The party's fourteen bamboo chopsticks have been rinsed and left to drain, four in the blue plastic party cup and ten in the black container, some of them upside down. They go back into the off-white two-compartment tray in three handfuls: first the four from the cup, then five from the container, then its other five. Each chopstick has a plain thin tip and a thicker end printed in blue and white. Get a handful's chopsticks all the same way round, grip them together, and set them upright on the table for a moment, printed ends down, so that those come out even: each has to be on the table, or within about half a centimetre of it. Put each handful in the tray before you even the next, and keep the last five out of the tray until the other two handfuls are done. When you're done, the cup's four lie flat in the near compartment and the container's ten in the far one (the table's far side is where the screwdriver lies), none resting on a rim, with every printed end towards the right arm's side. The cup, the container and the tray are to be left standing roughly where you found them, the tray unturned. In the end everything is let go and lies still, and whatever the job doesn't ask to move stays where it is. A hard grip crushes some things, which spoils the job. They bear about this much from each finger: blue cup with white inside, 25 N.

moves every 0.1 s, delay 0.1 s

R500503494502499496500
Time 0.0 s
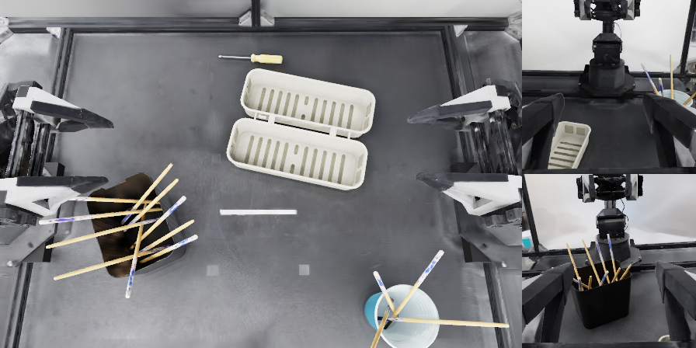C574 R539580284400491502501504600057 L460583284600496501500497400057

R501505488504497493500
R503511473503491483500
R505512462501487475500
R506510465505487477478
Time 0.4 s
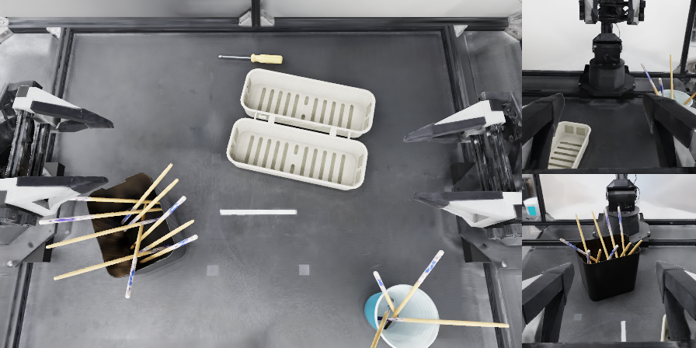C574 R539586278400507494494501600057 L460583284600496501500497400057

R505505475512490483478
R507509473523486480488
R509514465530479473500
R513518459534473466500
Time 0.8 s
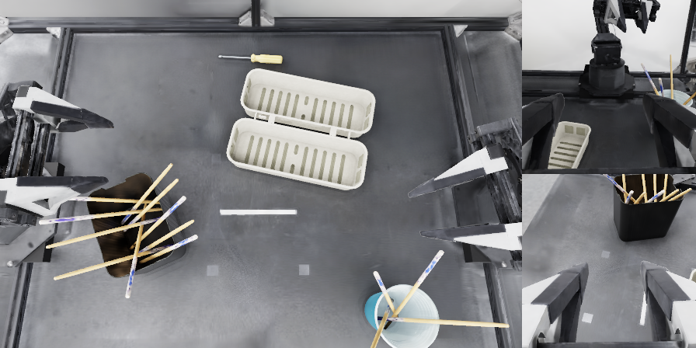C574 R542592267410538481475488596037 L460583284600496501500497400057

R516521458535472463500
R517520461536472461500
R518520464537472461500
R517518471538474462500
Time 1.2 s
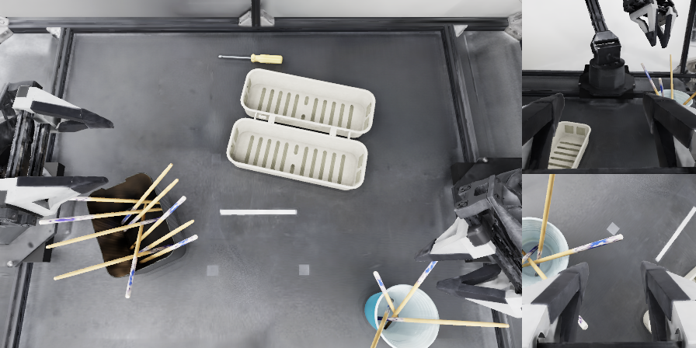C574 R548603252447583483433472569037 L460583284600496501500497400057

R515516475539475462500
R512512485539479464500
R509510492539482466500
R505504500530488475500
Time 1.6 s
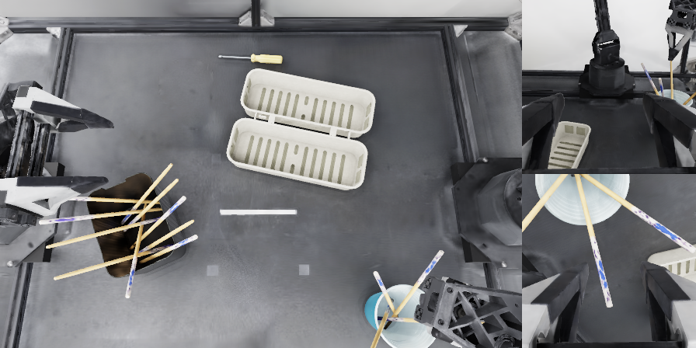C574 R553612243494598520406487532037 L460583284600496501500497400057

R502500502522492483500
R500495503511497493500
R499493502504499498500
R499491500
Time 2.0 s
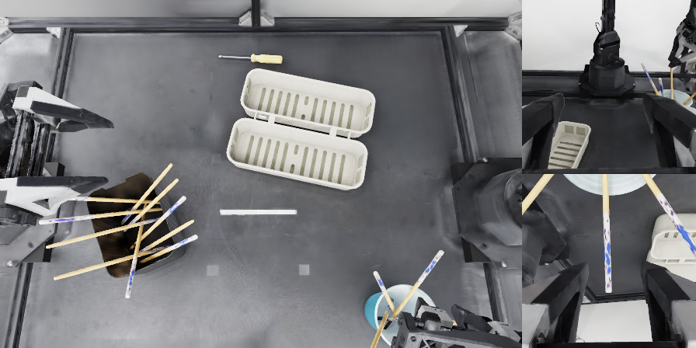C574 R555615244511589544402501522037 L460583284600496501500497400057

R498492501
R498492501
R499492500
R500493501
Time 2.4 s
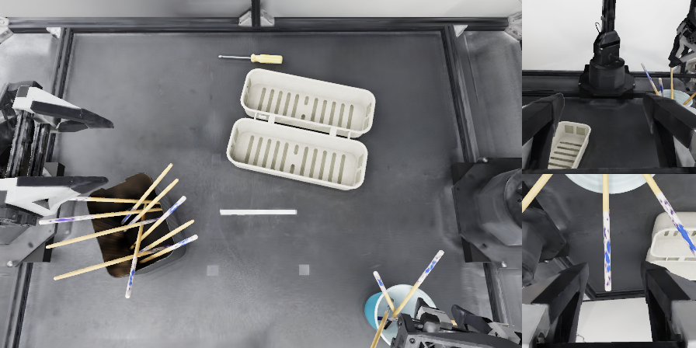C574 R555614244511589545402502521037 L460583284600496501500498400057

R500494501
R500495500
R499497500
hold
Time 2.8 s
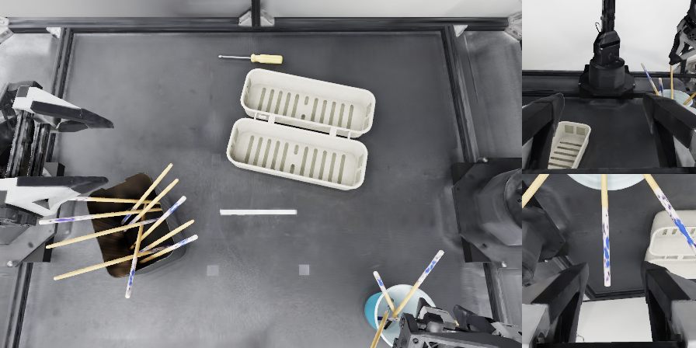C574 R554613244510589544402501521037 L460583284600496501500498400057

hold
hold
R502501507499500501480
R505502513499500501480
R509509521500500500489
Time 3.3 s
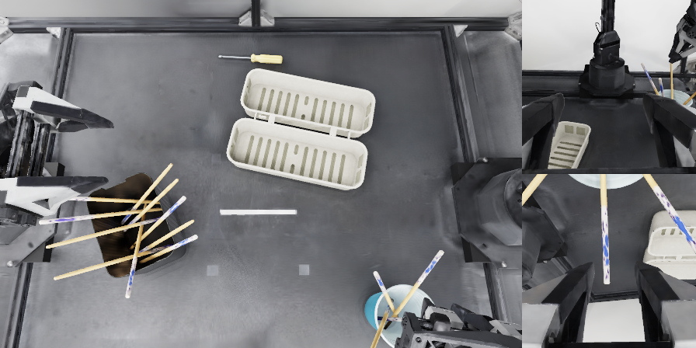C574 R555612244509590543402500521023 L460583284600496501500498400057

R510515526
R511520527
R511523526501500499500
R509525523
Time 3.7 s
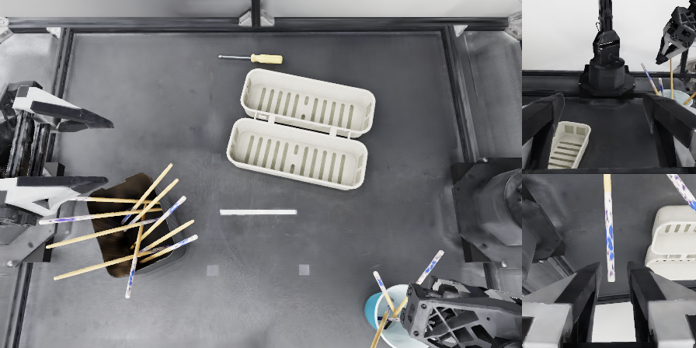C574 R558616252508590543402499520018 L460583284600496501500498400057

R506527519
R504523514
R504518510
R503513507502500497500
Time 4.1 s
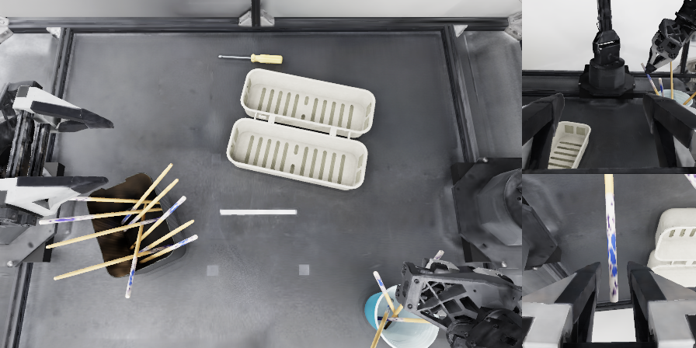C574 R559623257507590542402498520018 L460583284600496501500498400057

R503511505503500497500
R502508503503500497482
R501506500502500498482
R501506499501500498494
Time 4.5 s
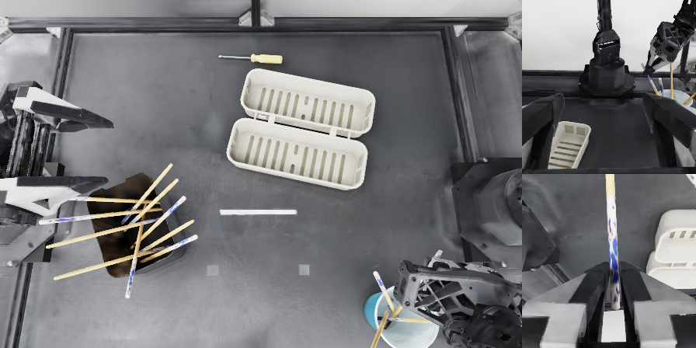C574 R559624257507590543402499519005 L460583284600496501500498400057

R501506500
R502498501502501499500
R504491501503501501500
R507473509504502501496
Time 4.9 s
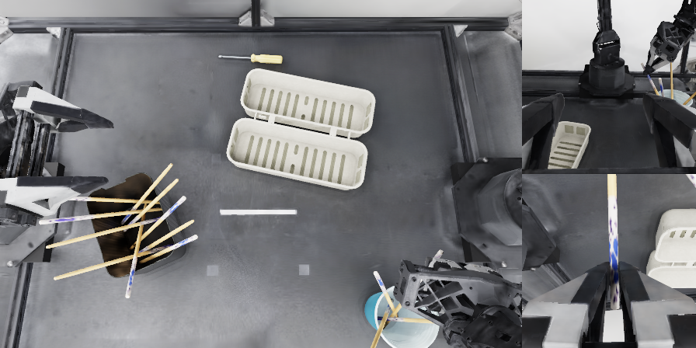C574 R559623257507590543402499519004 L460583284600496501500498400057

R508457515504502501496
R509442526503502500496
R510434533
R500440526498508504496
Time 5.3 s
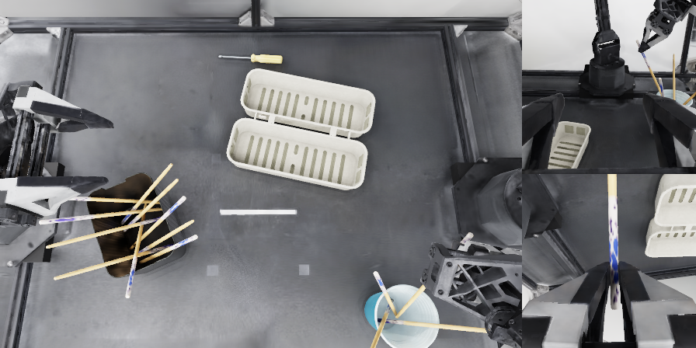C574 R562607263506589546402497519004 L460583284600496501500498400057

R491450516494513508496
R468481494491526514496
R451505477488537519496
R438530467490547520496
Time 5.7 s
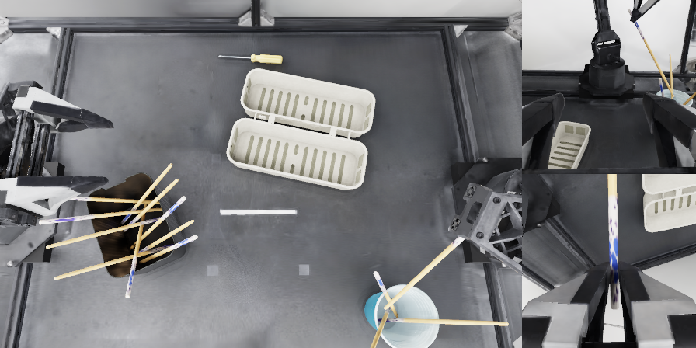C574 R557591267502593537410485541005 L460583284600496501500498400057

R436542465492551519496
R438552466497554518496
R440557469499555517496
R444562469501554517496
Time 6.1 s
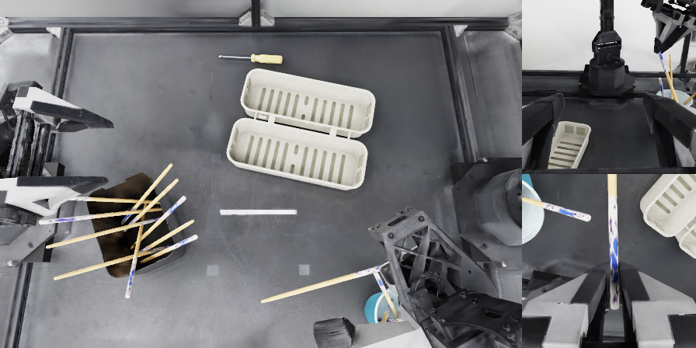C574 R535605255499596529461473588005 L460583284600496501500498400057

R447565469503554518496
R452566470505555520496
R456566470506555522496
R463565469507553525496
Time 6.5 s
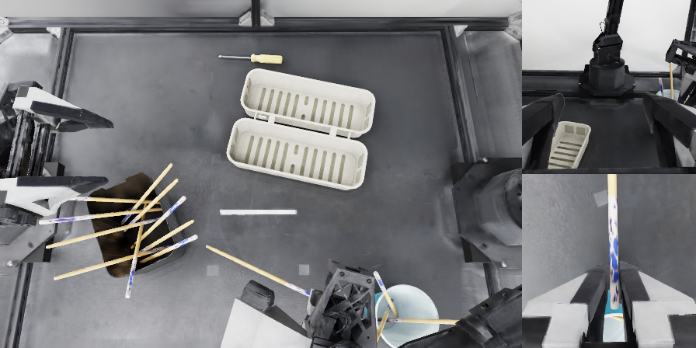C574 R517627245499594533536470588005 L460583284600496501500498400057

R467565470508552527496
R475561473509548527496
R481559475509544527496
R489551482507531521496
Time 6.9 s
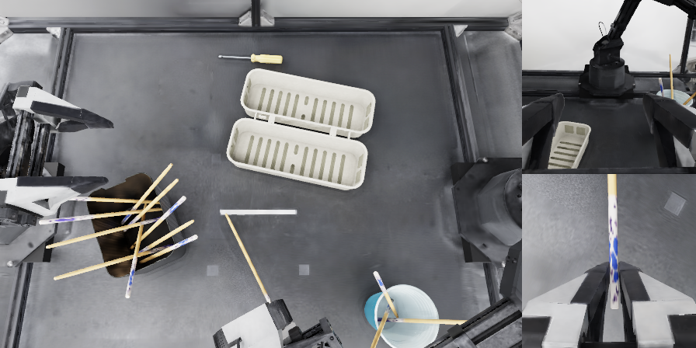C574 R507649235494590544590486541005 L460583284600496501500498400057

R494545488505519515496
R497533494503509508496
R498524498502503503496
R499515500
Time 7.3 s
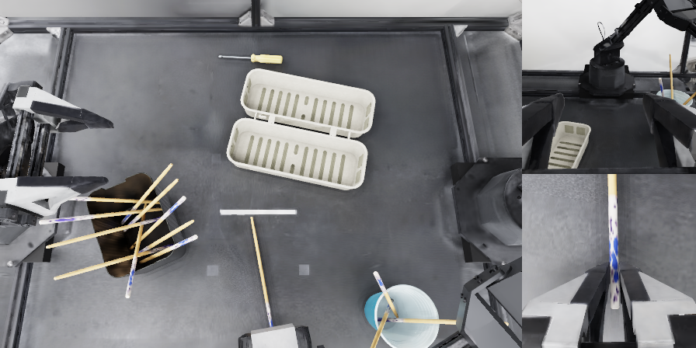C574 R505664231491586550598500518005 L460583284600496501500498400057

R499509500
R500505501
R500503501
R501503501
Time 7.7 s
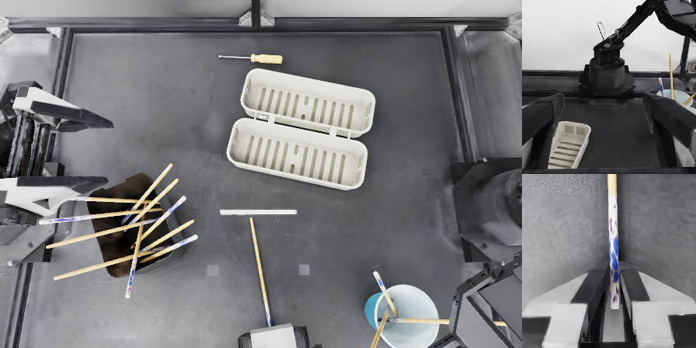C574 R504666231491586551598500517005 L460583284600496501500498400057

R501502501
R501503501
R501502501
R501502500
R501502500
R501502501
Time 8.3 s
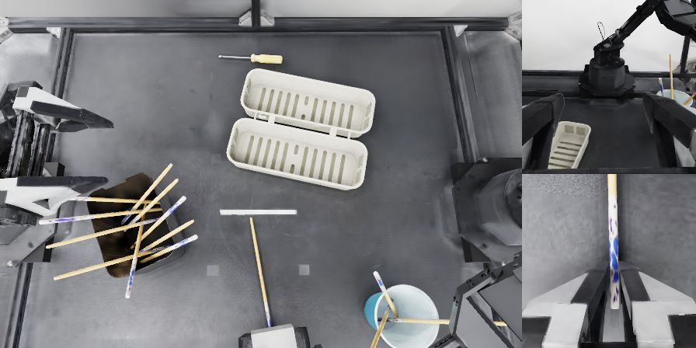C574 R504666231491586551598501517005 L460583284600496501500498400057

R501502501500500500514
R501501501500500500513
R502501501500500499509
R503501501
R501489500499501500500
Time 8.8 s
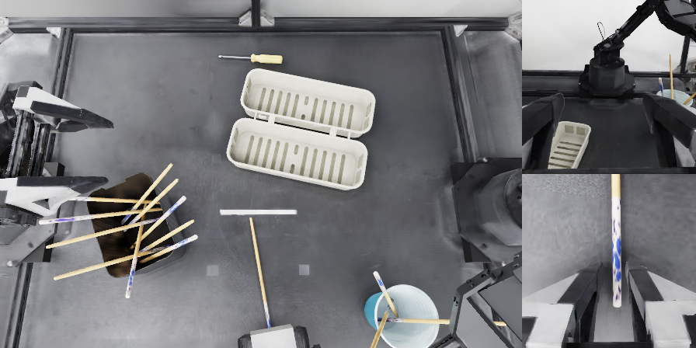C574 R503666231489585551598502518015 L460583284600496501500498400057

R498477497498500501500
R498458499496499498500
R498438501494497496500
R502421502489493491500
